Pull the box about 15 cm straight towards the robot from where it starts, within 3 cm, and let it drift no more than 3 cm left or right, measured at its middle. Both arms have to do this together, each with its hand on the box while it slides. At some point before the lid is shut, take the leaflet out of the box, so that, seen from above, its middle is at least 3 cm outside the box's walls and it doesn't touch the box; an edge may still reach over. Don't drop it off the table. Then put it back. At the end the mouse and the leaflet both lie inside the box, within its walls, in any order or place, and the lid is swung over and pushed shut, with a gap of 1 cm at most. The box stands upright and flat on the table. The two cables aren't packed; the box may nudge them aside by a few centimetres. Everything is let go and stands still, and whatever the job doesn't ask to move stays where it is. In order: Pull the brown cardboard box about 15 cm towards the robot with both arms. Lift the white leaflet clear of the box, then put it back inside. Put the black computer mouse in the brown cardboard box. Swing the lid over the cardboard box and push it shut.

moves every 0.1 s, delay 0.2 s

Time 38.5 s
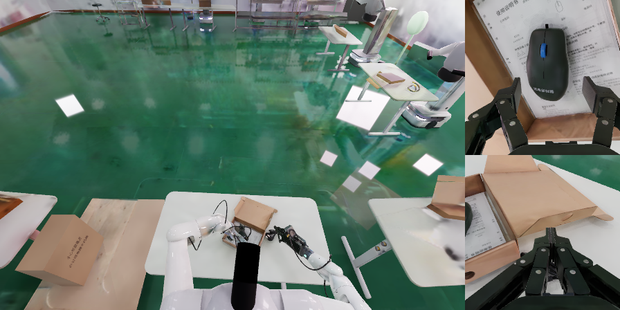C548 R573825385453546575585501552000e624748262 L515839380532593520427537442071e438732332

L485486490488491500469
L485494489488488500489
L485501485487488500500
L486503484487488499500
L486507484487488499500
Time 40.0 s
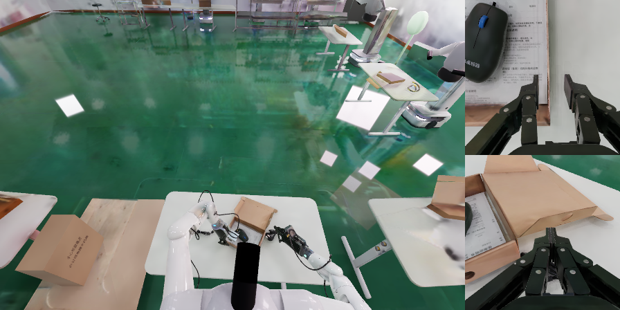C548 R573825385453546575585501552000e624748262 L497843366530595490454505412030e440729334

L504505500
L504506501
L504507501
L503505500
L503502500500500499470
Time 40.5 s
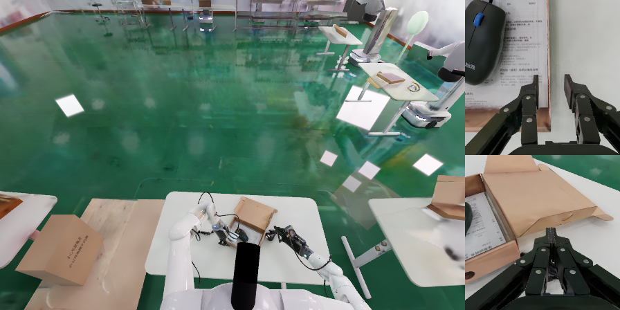C548 R573825385453546575585501552000e624748262 L497846366530595490454505412030e441731334

L503501501500500499470
L503500501500499499482
L505499500
L505499500
L503499502
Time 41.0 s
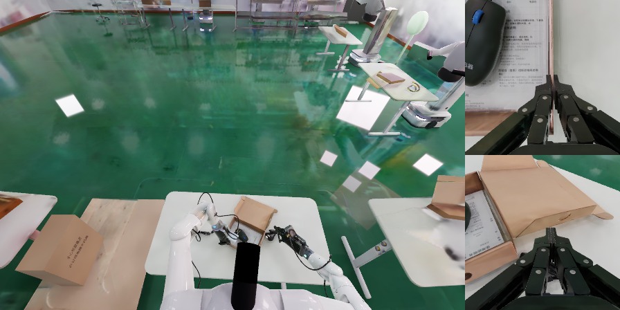C548 R573825385453546575585501552000e624748262 L497847366530595490454505412002e441732333

L503499502
L502499501
hold
hold
hold
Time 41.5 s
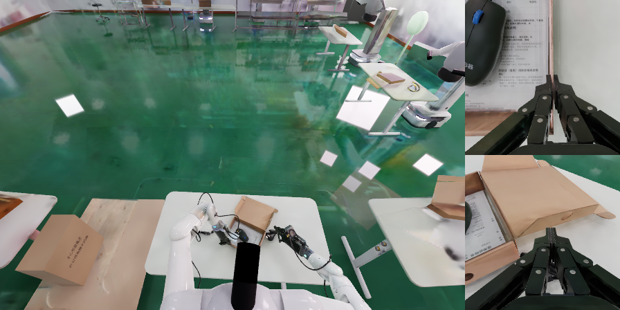C548 R573825385453546575585501552000e624748262 L497847366531594490454506411002e441732333

hold
L501500499500499500499
L501500498500497500499
L501500495500494501499
L500501494500492501499
L499502492500493502499
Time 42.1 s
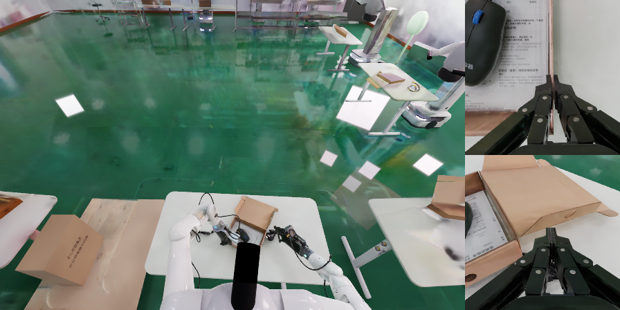C548 R573825385453546575585501552000e624748262 L499847365532594490456506411002e441732333

L496505492500492503499
L496504494500496502499
L495504495499497503499
L496505494499495504499
L499504493499495505499
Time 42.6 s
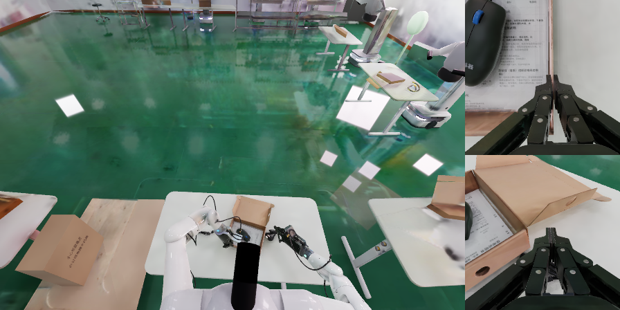C548 R573825385453546575585501552000e624748262 L501846363532595495469505405002e436733331

L500504493499496505499
L499503495500497504499
L499503495500498503499
L496503497
L496502498
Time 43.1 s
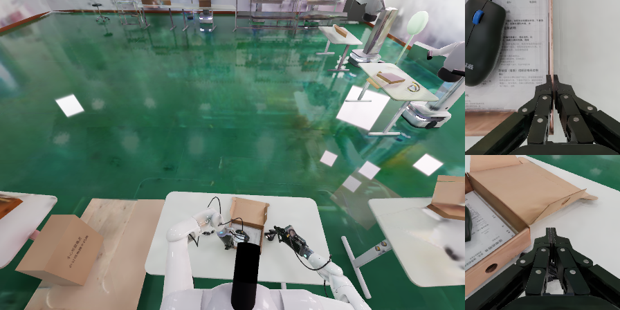C548 R573825385453546575585501552000e624748262 L502847361527596496479502402002e438733332

L496502499
L495502499
L495502498
L496502498
L497502499
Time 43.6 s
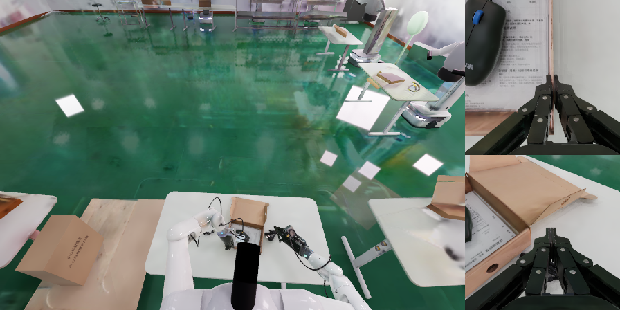C548 R573825385453546575585501552000e624748262 L502847361527596496479502402002e438732332

L497502499
L498501499
L498501499
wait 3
R497506504 L499500501500501500499
R494512508 L499500502500502500499
R489520513 L499500503500503500499
R488522515500499501500 L500500504501504500499
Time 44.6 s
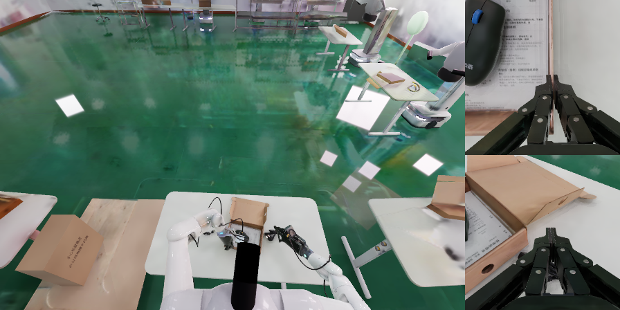C548 R573827386454546576586501552000e623750264 L501848360526597496478502403002e439732332

R488517514 L501500505501503500499
R490513511 L500500505501503500499
R492513507 L500500505501503499499
R494513505 L500500505
R495509505 L501499505500501500499
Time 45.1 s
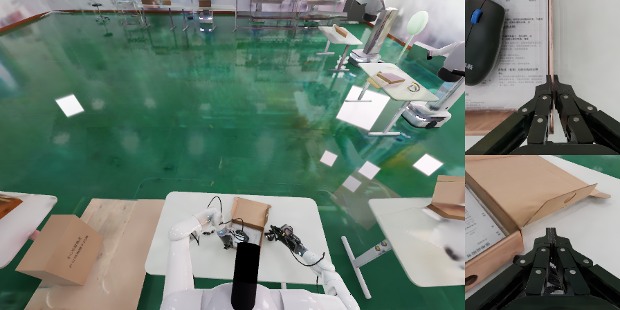C548 R569837391453546575585502552000e616758270 L500848361525597495472502404002e440732333

R496507504 L500499505
R497503503 L501499505
R498504502 L500500505501502499499
R498505502 L500500506501503499499
R497506502 L500499507501502499499
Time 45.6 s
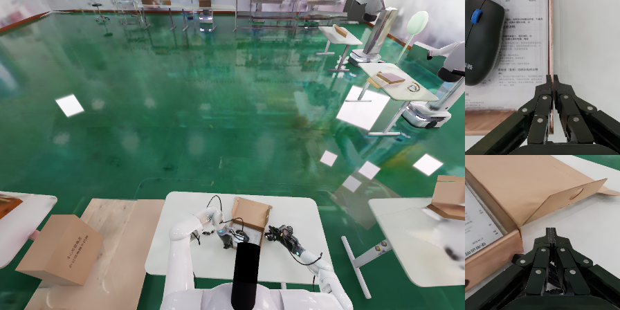C548 R568841392453546575585502552000e612761273 L500848362525597494469502405002e441732333

R497504503 L500499508
R499502502 L500500508501501500499
L500500508502502500499
L501499507
L501499506
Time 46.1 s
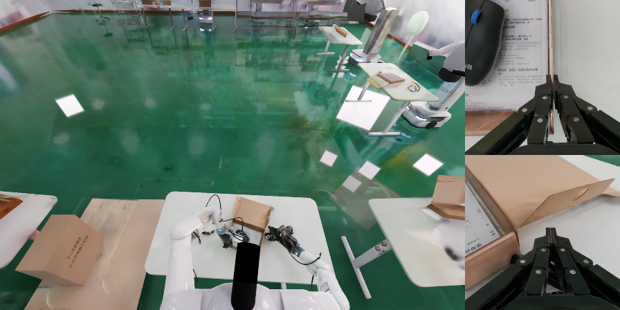C548 R567844393453546575585502552000e610763275 L500848362525597493465502406002e442731334

L501500505
L501500504
L501499504
L501499504
L501500504
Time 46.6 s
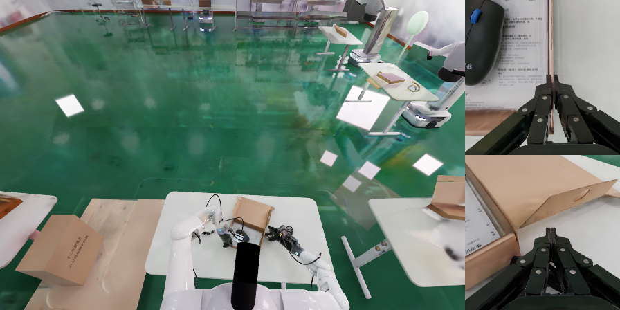C548 R567843393453546575585502553000e609763276 L500848363525597493464503407002e442731334

L501500504
R497503504 L501499503
R493505507 L500498503
R486508513 L500498503
R483512517 L501498502
R486506521 L502498501
R489498523 L502498501
R499487524 L502498501
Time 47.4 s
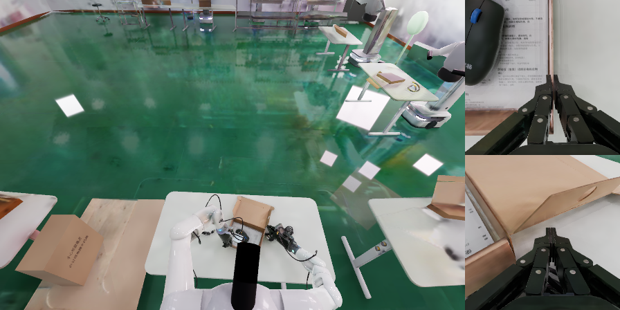C548 R563848398453547575585502552000e605765281 L499848364524597494464503407002e442731334

R504480523 L503498501
R508471522501497500500 L503498499
R509464521501495499500 L503499498
R507472515501497499500 L503499498
R505470510501496499500 L502500499
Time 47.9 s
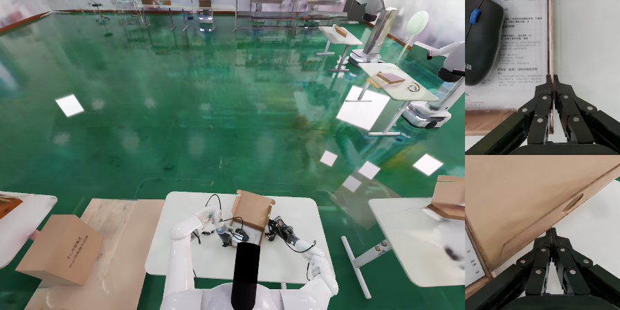C548 R562843407451547574584503554000e604762291 L499848364524597495465504406002e441731334

R502469503500493499500
R503467506501493499500 L502499500
R502467501499493499500
R498466494498491498500
R499464494499491497500
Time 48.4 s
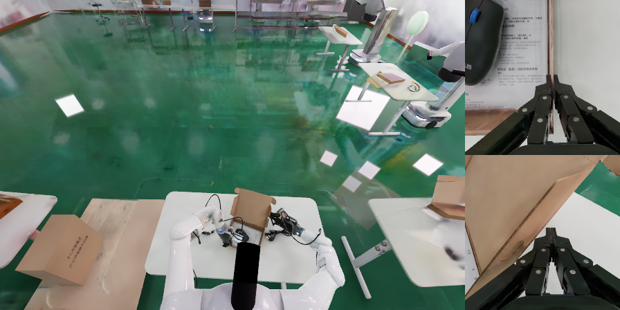C548 R563827411444548568578503563000e610752298 L499848364524597494465503406002e441731334

R498467489499491497500
R494468483499490497500
R495472482500491498500
R495477479500492499500
R492481473500491500500
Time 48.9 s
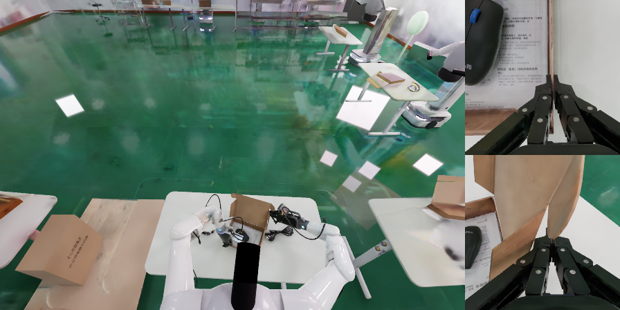C548 R560812406436552557567502574000e617741301 L499848364525597494465503407002e441731334

R491483473500492500500
R492487478500493500500 L500500500500500500525
R494491480500494499500 L500500500500500500525
R495496485500496500500 L500491500500500499518
R497499488500497500500 L499481501
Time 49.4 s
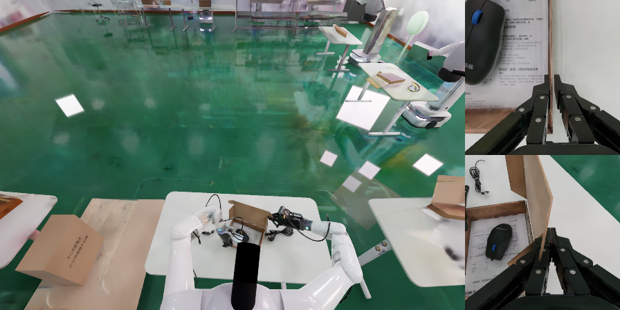C548 R556802393428552546555502584000e621736298 L499848364525597494465503407014e441730334

R498502491499497500500 L492472504502499500540e484478503
R498501492 L486467506503499500540e479475502
R497501494500498500500 L482474506502499501540
R497502493 L471483508500499502539
R498502493499498500500 L466486509500500501527
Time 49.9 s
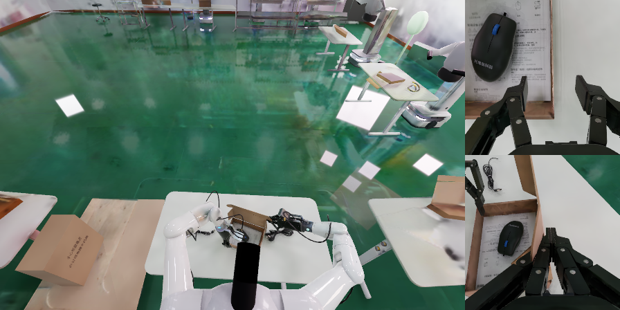C548 R554802388426552542550501587000e622735298 L500835364527596496465506407062e436724334

R498501492 L464488511500498501514
R494504487 L463492511
R492508480500499500500 L462494511499499501500
R494512477 L461495510
R493515475 L462499510
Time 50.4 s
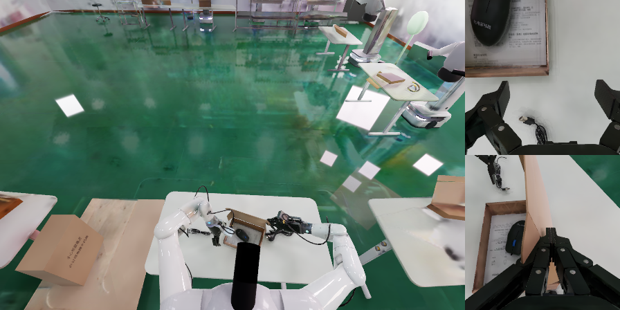C548 R551802383424552540547501588000e623735295 L484830368526596496464506407095e428719333

R491519471 L461502510499499501500
R491521470 L462504509e496494499
R491524471 L472504506
R491526473 L475505504499498501500
R491526475 L479505502
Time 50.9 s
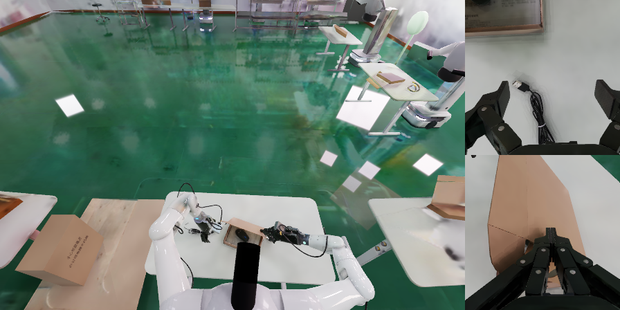C548 R546810371424552540547501588000e627737283 L468829373526596495464505407095e424717331

R490528478 L485505499
R489530481 L492504497
R489526484 L495503496
R491523488 L495503496
R494521492 L495503496e502495502
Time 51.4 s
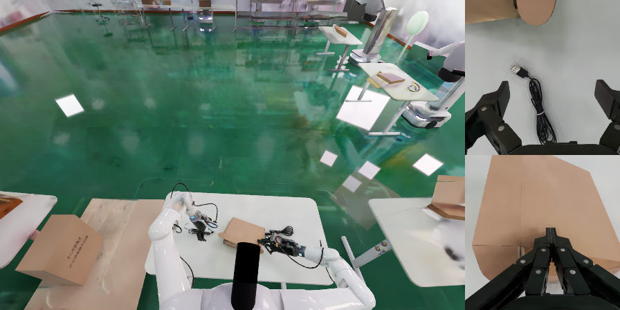C548 R542822361425553540547500588000e626742276 L463830375526596495465505406095e424717331

R494518493 L495502497e502494502
R495515496 L498499502
R496512498 L498500501
R496509497
R497508497
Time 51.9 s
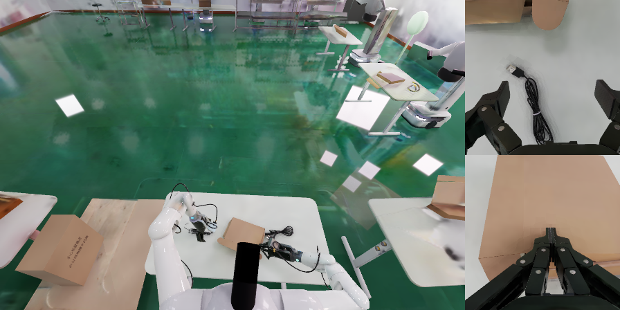C548 R540832357425553540547501588000e623748275 L462830373525597494465504407095e424716331

R498507498
R498507498
R498507498
R498507498 Le503496502
R498504499 Le504496502
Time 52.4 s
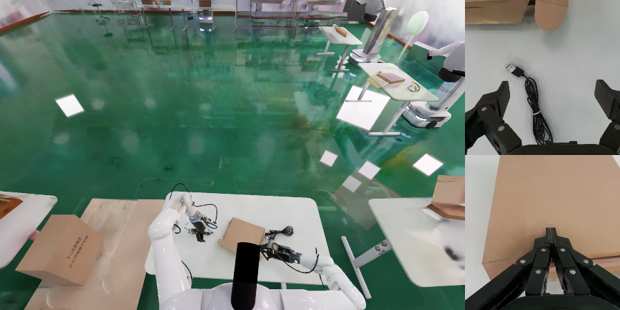C548 R539836357425552540547501588000e621751275 L462831373525597494465504406095e423715331

R499503499
R500503498
R501503498
R501503498
R501503498
R501502498
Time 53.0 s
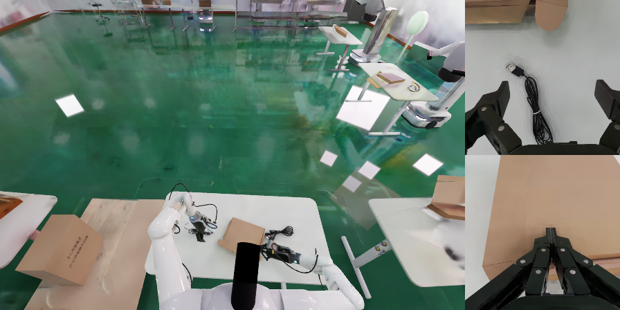C548 R538837357424552540547501588000e620752275 L462831373525597494465504406095e423715331

R501502498
R501502498
R502496497
R504490497
R512478495500500500540
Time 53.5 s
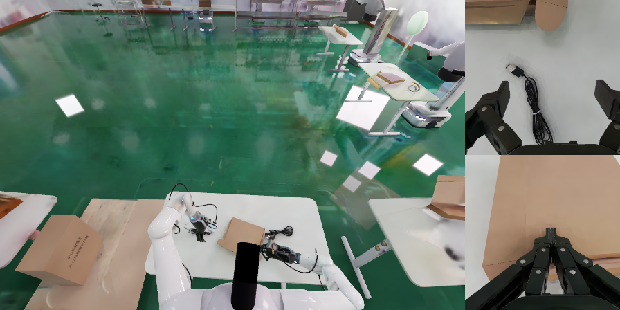C548 R538837357424552540547502588000e620752275 L462831373525597494465504406095e423714331

R519468493500500500540
R531468489500500499540
R538473485500500499540
R534482486500500499540
R525489490499500500540
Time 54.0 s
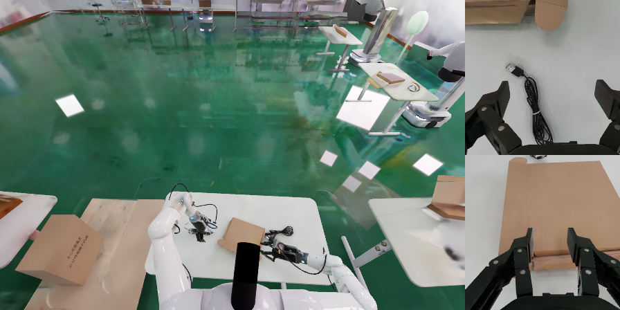C548 R545826354424552539547502588041e626743271 L462831373525597494465504406095e423714331

R517492493499500500526
R513492496500500500512
R511492497
R509494497
R507495498
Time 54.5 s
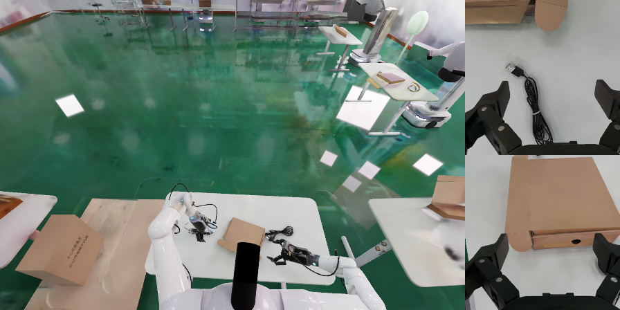C548 R557820349424553539547502588095e630736269 L462831373525597494465504406095e423714331

R507495498
R507495498
R507495499
R505496499
R503496500
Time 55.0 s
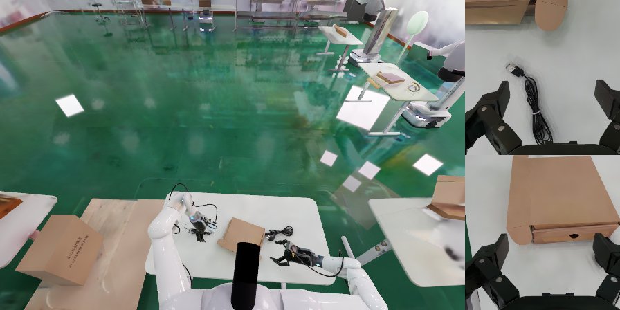C548 R561819347424553539547502588095e631735268 L462831373525597494465504406095e423714331

R501497501
R501497501
R500497502
R500498502
hold
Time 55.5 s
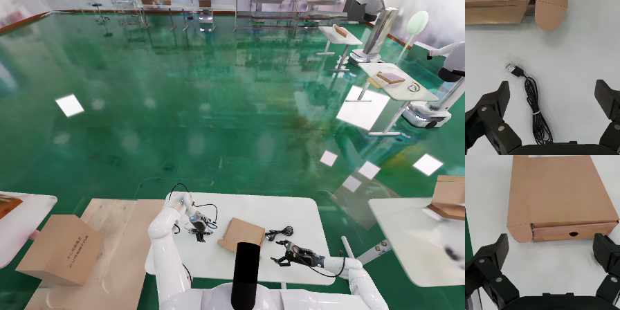C548 R562818347424553539547502588095e631734268 L462831373525597494465504406095e423714331

hold
hold
hold
hold
hold
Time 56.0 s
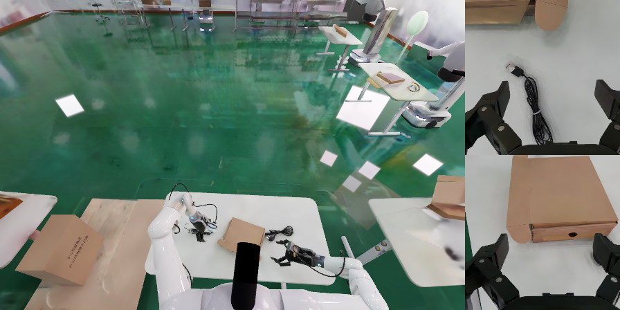C548 R562818347424553539547502588095e631734268 L462831373525597494465504406095e423714331

hold
hold
hold
hold
hold
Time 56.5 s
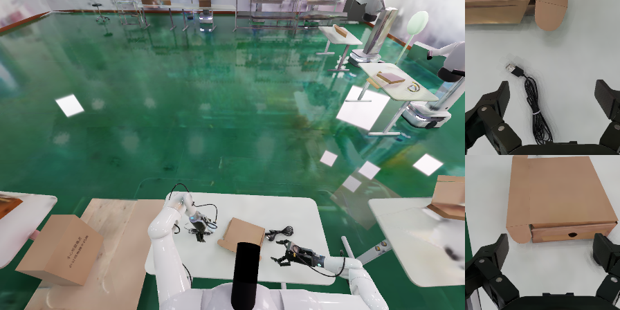C548 R562818347424553539547502588095e631734268 L462831373525597494465504406095e423714331

done
